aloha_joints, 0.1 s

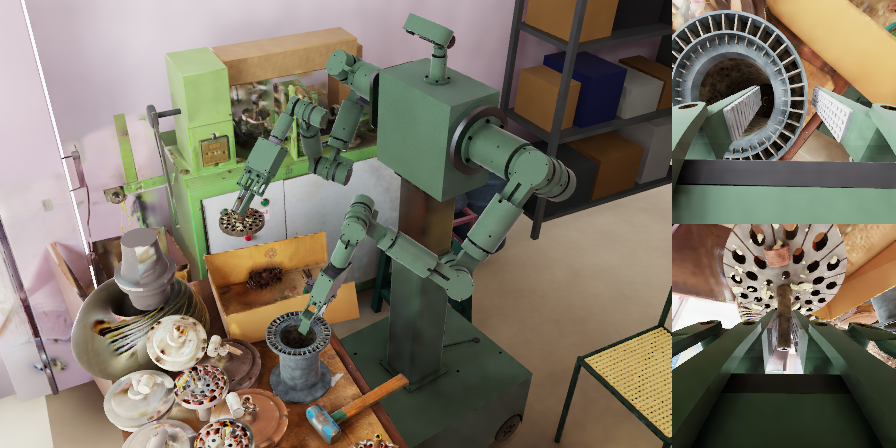R joints 125 -101 60 117 -5 -110 16, 501 -257 277, 68 18 -71, -26 97 -1, 16. L joints -125 -95 128 -93 -23 103 18, 527 168 161, 19 -28 -94, -90 -43 -5, 62. Camera 1213 1297 1374, -46 -68 -56, -83 56 0
[-2.180, -1.666, 2.232, -1.615, -0.410, 1.794, 0.307, 0.72, 2.177, -1.767, 1.040, 2.041, -0.094, -1.915, 0.274, 0.19]

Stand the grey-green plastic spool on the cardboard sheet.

[-2.184, -1.666, 2.230, -1.622, -0.413, 1.807, 0.303, 0.73, 2.177, -1.767, 1.040, 2.041, -0.094, -1.915, 0.274, 0.00]
